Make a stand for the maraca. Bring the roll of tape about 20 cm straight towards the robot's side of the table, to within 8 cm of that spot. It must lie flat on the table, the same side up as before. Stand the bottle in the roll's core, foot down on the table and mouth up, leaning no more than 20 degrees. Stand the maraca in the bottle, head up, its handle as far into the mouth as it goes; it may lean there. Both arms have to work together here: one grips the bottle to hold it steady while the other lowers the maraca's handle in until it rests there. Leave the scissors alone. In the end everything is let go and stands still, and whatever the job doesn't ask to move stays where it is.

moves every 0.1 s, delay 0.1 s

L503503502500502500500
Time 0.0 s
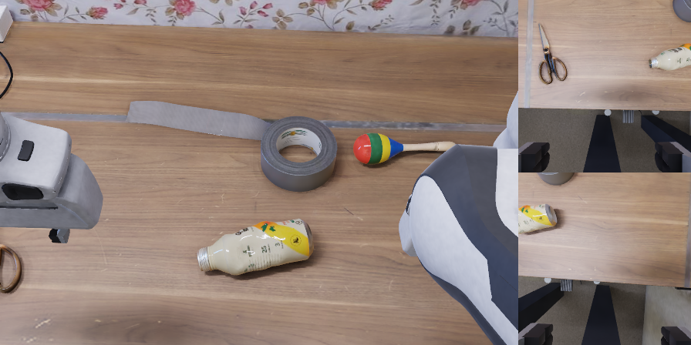C554 R558640323502600497600498500078e554553209 L434639331501600501600499496078e429553216

L505506503501504500500
L513513508501509499500
L517519512502513498500
L522523516502515498500
L522525516502515498500
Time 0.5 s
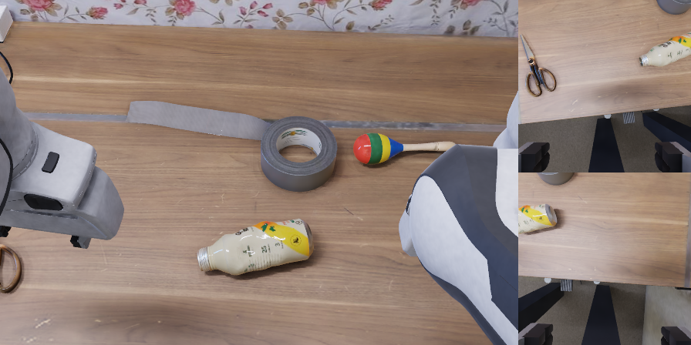C554 R558640323502600497600498500078e554553209 L440645334502600502598498481078e428551221

L523524515502516498500
L523524516502516498500
L523524516502516498500
L523524516502516498500
L523524516502516498500
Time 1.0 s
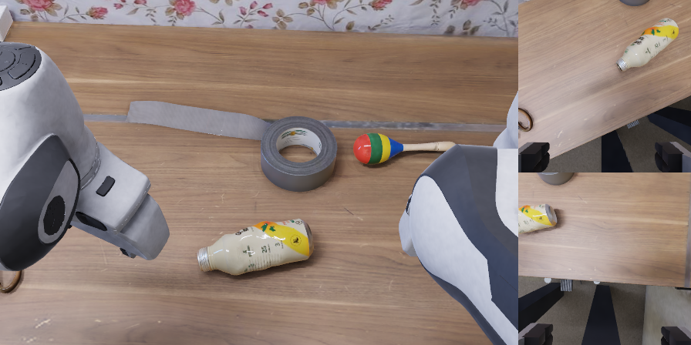C554 R558640323502600497600498500078e554553209 L452657341506600505588497452078e428547238

L522523516502516498500
L523524517502516498500
L523524517502516497500
L523524516502516498500
L523524516502516498500
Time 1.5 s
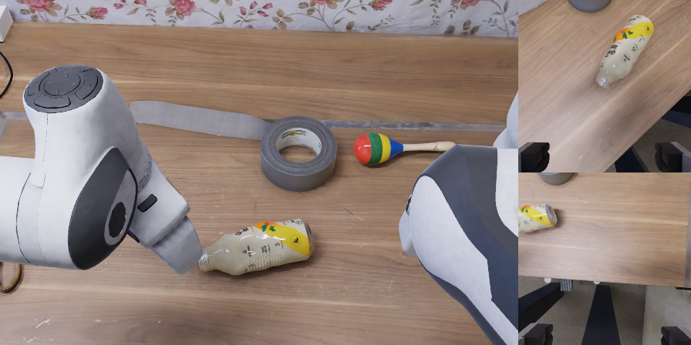C554 R558640323502600497600498500078e554553209 L464669348511599506569497428078e433547257

L523523516502516498500
L522524516502516498500
L520521514502516498500
L519519513502516498500
L516516511502516498500
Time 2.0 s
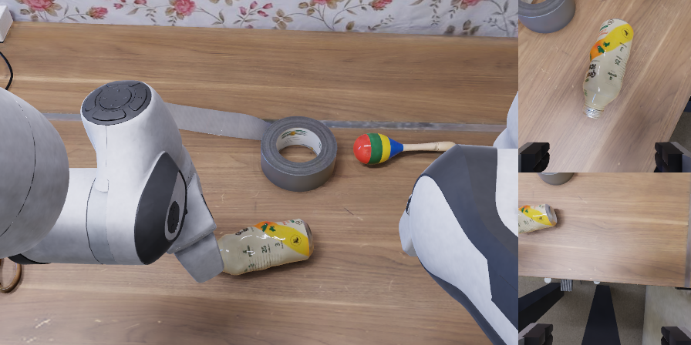C554 R558640323502600497600498500078e554553209 L476682355516599505542498409078e442552274

L514515511502516498500
L511513509502513498500
L510511508501509498500
L506507505501504499500
L505506505
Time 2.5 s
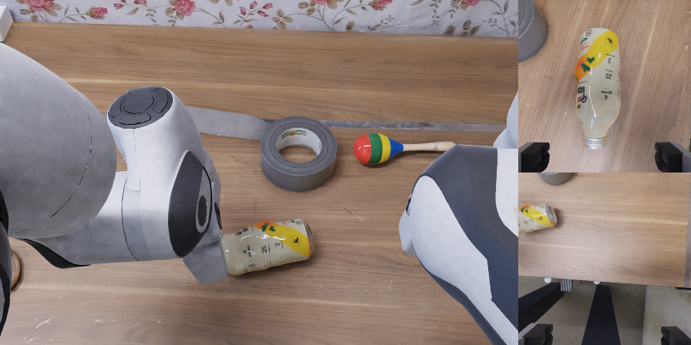C554 R558640323502600497600498500078e554553209 L482687359519598504523500403078e445555282

L505506504500501500500
L506506504
L505506504
L504504504
L504505503
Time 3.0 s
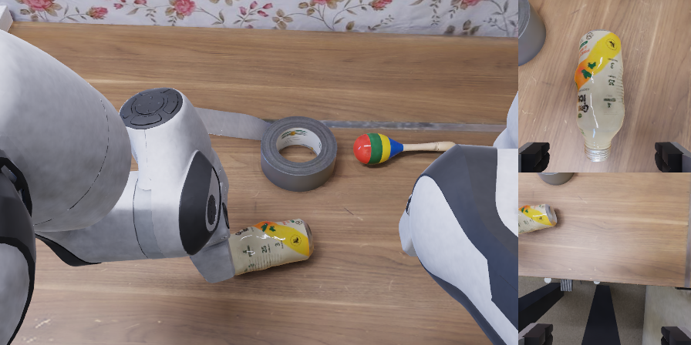C554 R558640323502600497600498500078e554553209 L484690361519598504522500402078e447557285

L505505504
L505505503
L503503502
L501502501
hold
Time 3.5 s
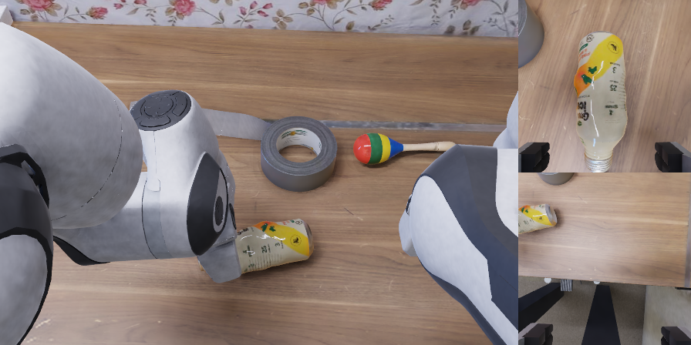C554 R558640323502600497600498500078e554553209 L486691361519598504522500402078e448559287

hold
L500504502
L501508502
L503517502
L505523502
L505525503
L505522503
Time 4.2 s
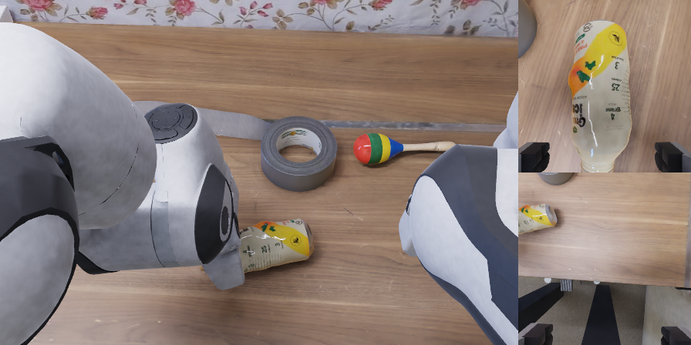C554 R558640323502600497600498500078e554553209 L487699362519598504522500402078e450562292

L504517502
L504515501
L502509502
L502508502
L501508501
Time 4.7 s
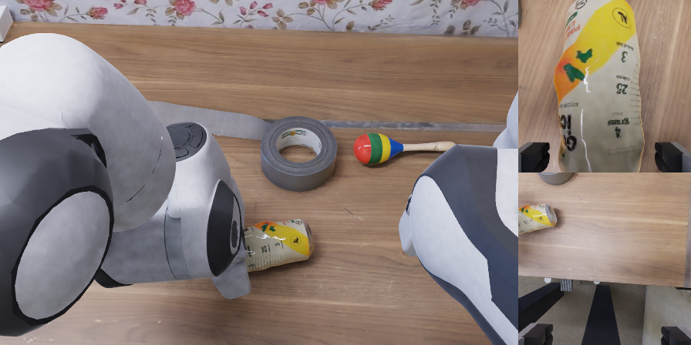C554 R558640323502600497600498500078e554553209 L488706362519598504522500402078e452568298

L502509500
L502508501
L502506502
L501506502
L501507501
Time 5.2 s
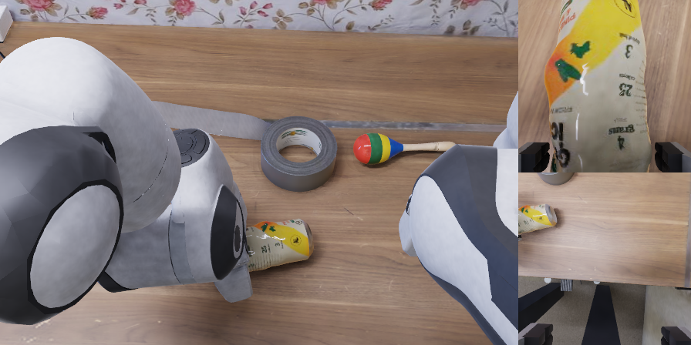C554 R558640323502600497600498500078e554553209 L489710363519598504522500402078e453570300

L502506501
L501504501500500500495
L500502501500500500495
L500500501500500500491
L500500500500500500491
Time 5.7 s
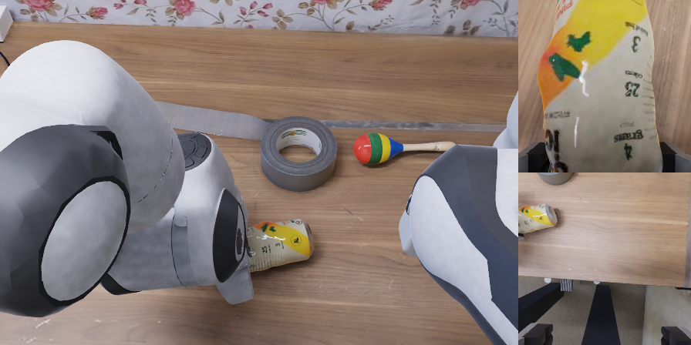C554 R558640323502600497600498500078e554553209 L489711363519598504522500402069e453571302

L500500500500500500491
L500500500500500500491
L500500500500500500495
R499502503500501500479 L500495500500500500495
R498504506500501500479 L500489500500500500495
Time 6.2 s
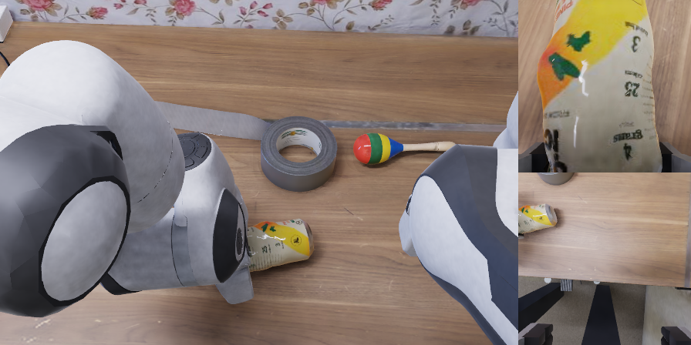C554 R558641323502600497600498500072e554553210 L490711363519598504522500402066e453570301

R494510515500502500492 L500475499499499499506
R491513521500504500511 L499466498497497499500
R493510517 L499474499497498500500
R494509516500503500500 L499476499495496500500
R493510518501504500500 L500474499493492500500
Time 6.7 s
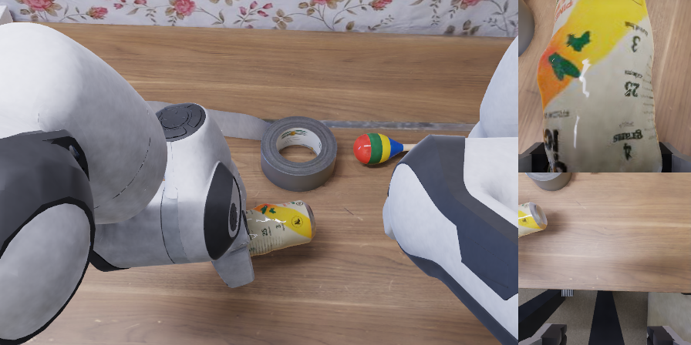C554 R555645329502600497600498496058e554549220 L489699363520598501525496403066e450563293

R492512519 L500470500493493499500
R491515523500503500500 L498467500491491499500
R490514526500505501500 L498472499488487499500
R488518530500506501500 L499469500487486498500
R488520530500505500500 L499468500487487498500
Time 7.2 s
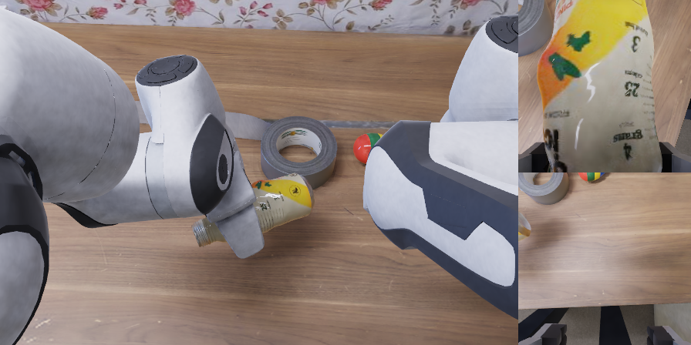C554 R550653342501600498599499487058e554547237 L489682363524596487545478413066e447558286

R489518529501505500500 L498476499487486498500
R489517528500505500500 L499479500487486498500
R490518530500505500500 L499480500487486498500
R490518530500505499500 L498482499487486498500
R489518530501505499500 L498487500487486498500
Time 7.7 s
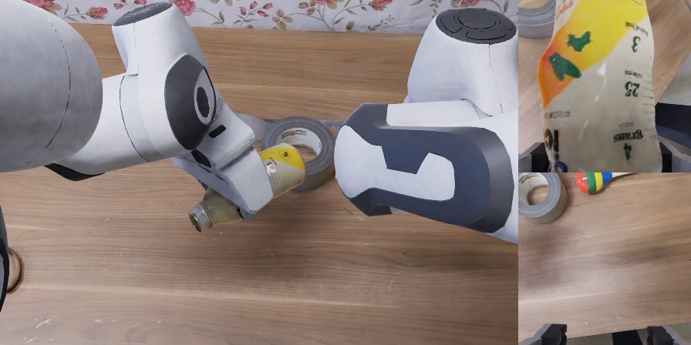C554 R546662355501600498598499479058e553548255 L489672362531591473562459433066e444556283

R489518529500505500500 L498491501487487498500
R489518530500505500500 L498496501487487498500
R490518530500505500500 L499499502487486498500
R489518529501505500500 L498500501487486498500
R489518528500505500500 L498500501487486498500
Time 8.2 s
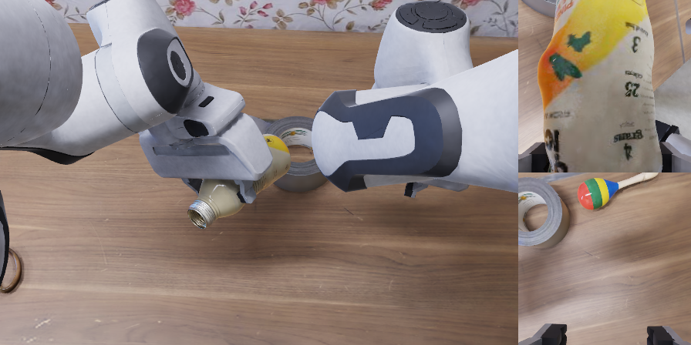C554 R540671369500600499595499470058e553553274 L488669362542582462574444462066e442557286

R489518529500505500500 L498499501487486498500
R488519530500506500500 L498500501487486498500
R490519530500506499500 L499500501487486498500
R490519529500505499500 L498500502487486498500
R490517529501505500500 L498499501487486498500
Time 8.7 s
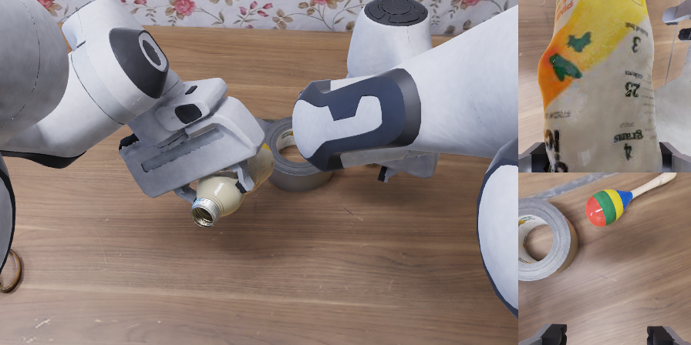C554 R535681383500600499592499461058e552561289 L487669362556571457577437496066e441559290

R490517528500505500500 L498499501487486498500
R492515525500505500500 L498499501487486498500
R492514522500505499500 L498500501487486497500
R493511519500505499500 L498500501487486497500
R494510517500505499500 L498500500487486498500
